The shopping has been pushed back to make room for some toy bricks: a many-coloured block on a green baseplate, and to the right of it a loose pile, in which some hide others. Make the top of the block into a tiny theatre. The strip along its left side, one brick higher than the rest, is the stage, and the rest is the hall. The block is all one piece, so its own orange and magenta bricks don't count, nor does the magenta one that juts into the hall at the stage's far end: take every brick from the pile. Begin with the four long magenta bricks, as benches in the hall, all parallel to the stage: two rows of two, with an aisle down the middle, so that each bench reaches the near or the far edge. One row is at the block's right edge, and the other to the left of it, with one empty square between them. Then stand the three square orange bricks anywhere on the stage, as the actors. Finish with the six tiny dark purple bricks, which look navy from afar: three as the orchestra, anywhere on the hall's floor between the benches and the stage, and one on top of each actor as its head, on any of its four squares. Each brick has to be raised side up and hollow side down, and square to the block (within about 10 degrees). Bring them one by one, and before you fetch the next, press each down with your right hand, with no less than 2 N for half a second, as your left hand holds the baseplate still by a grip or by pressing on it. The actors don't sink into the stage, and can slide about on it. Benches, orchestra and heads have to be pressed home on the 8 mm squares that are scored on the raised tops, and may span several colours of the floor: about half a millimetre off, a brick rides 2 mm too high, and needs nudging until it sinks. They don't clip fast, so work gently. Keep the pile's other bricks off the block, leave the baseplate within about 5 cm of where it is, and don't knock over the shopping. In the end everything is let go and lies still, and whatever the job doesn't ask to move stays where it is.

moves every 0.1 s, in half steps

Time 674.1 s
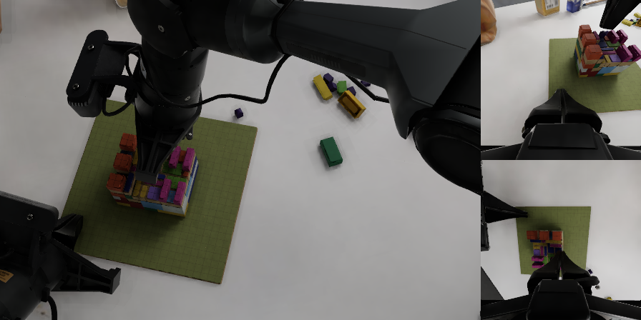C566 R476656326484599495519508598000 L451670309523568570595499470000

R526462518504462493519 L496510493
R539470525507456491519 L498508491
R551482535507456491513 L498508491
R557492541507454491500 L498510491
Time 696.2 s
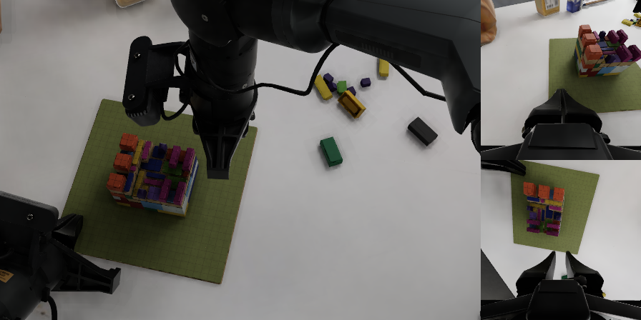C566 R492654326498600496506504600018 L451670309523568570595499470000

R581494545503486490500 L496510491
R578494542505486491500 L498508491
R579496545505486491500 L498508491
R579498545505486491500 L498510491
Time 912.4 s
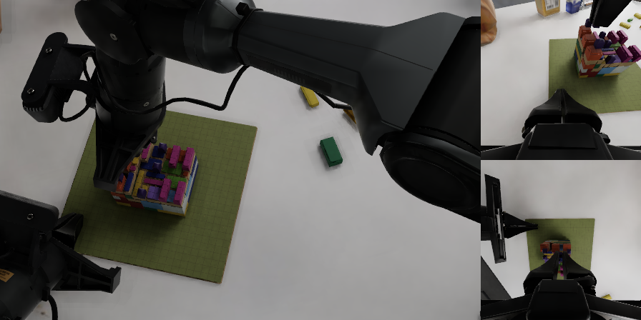C566 R467653323485599496523507597006 L451670310523568570595499470000

L498512491
L496512491
L496512491
L498512491
L498512491
L498512491
R499502498 L498512491
R495508495 L498512491
R495512495 L498512491
R495514495499498502494 L498512491
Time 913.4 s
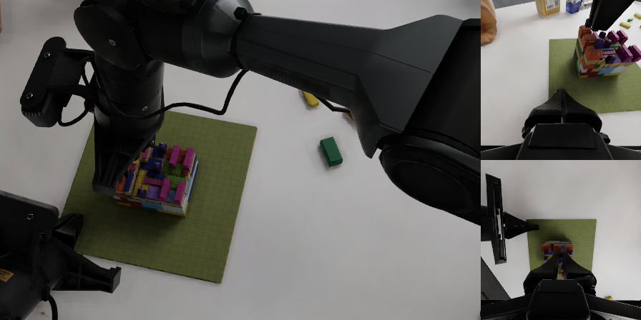C566 R467654322485599496522507597006 L451670310523568570595499470000

R499512498 L498512491
R499508498 L499512489
R500506500 L498512491
R500504500 L498512491
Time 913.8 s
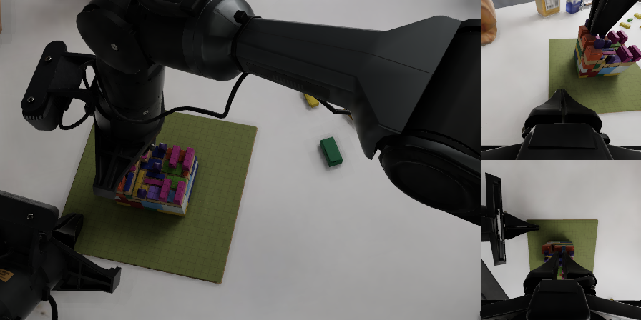C566 R467655321484599496522508597006 L451670310523568570595499470000

R500504500 L498512491
R500504500 L498512491
R500504500 L500512492
L498512491
L498512491
L498512491
L498512491
L498512491
L498512491
L498512491
L498512491
R498500501 L499512489
R496500501 L499512489
R496500499 L498512491
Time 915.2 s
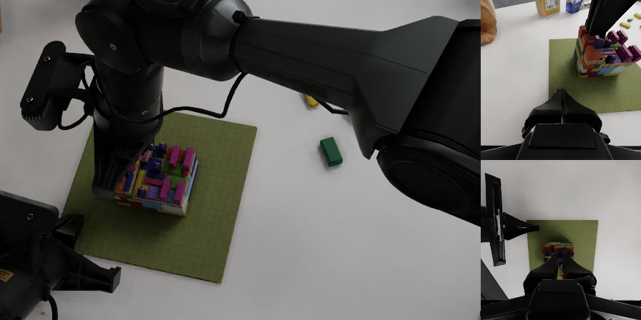C566 R466655322484599496522508597006 L451670310523568570595499470000

R499502496 L498512491
R500502494 L498512491
R498502491 L500512492
R498502493 L500512492
R496502493 L498512491
R496502493 L496512491
R498502493 L498512493
R498502493 L498512493
R498502493 L498512491
R498502493 L498512491
R497502495 L498512491
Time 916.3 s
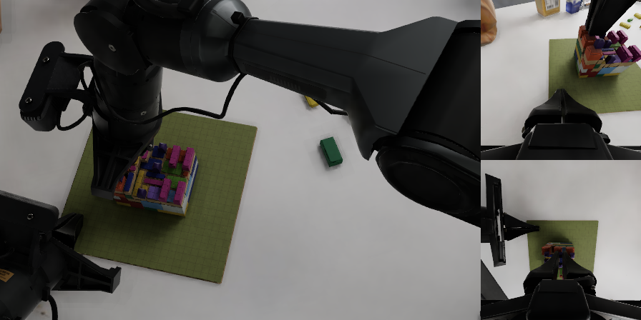C566 R466655321484599496522507597006 L451670310523568570595499470000

R497502495 L498512491
R497502495 L498512491
L498512491
L498512491
L498512491
L498512491
L498512491
R499498502 L496512491
R501496502 L496512491
L498512491
L498512491
L498512491
L498512491
R501498502500500500514 L498512491
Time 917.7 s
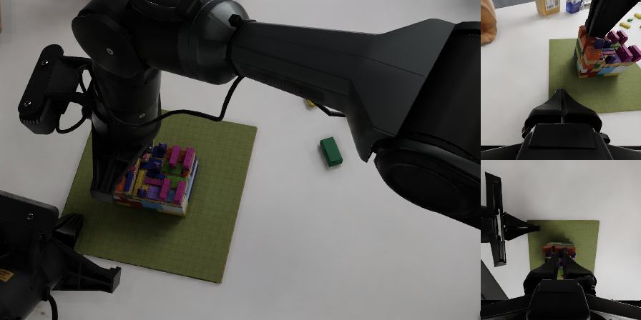C566 R466655321484599496521507597007 L451670310523568570595499470000

R501498502500500500508 L498512491
R501498502500500500505 L498512491
R502494507 L498512491
R502494507 L498512491
R502494507 L498512491
R503488505 L498512491
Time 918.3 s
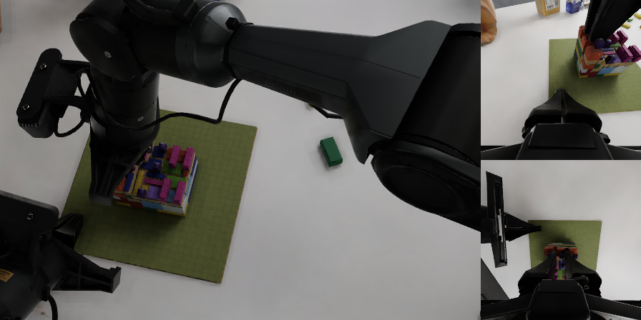C566 R466656320484599495521508597014 L451670310523568570595499470000

R503480503 L498512491
R504476501 L498512491
R504472501 L498512491
R504478499 L498512491
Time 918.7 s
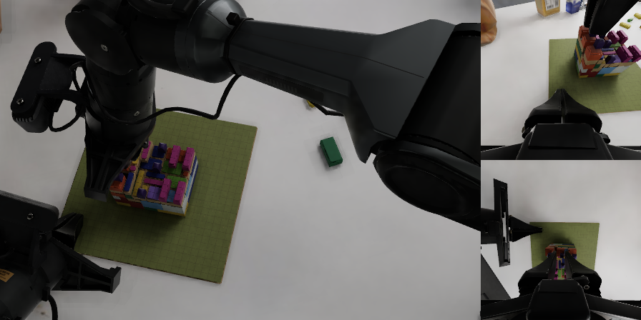C566 R465653320484599496521508598014 L451670310523568570595499470000

R506484502 L498512491
R506490502 L498512491
R506494502 L498512491
R506492502 L496512491
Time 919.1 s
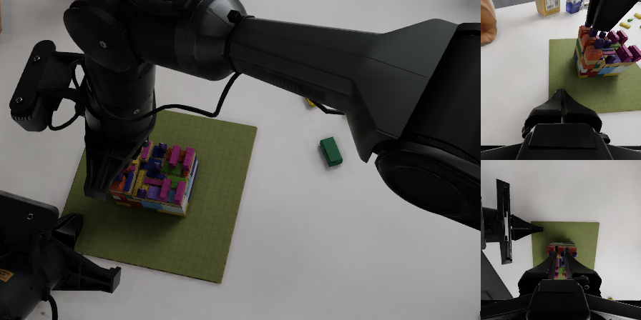C566 R465652320484599495521508598014 L451670310523568570595499470000

R506492502 L496512491
R504494501 L498512491
R504498501 L498512491
L498512491
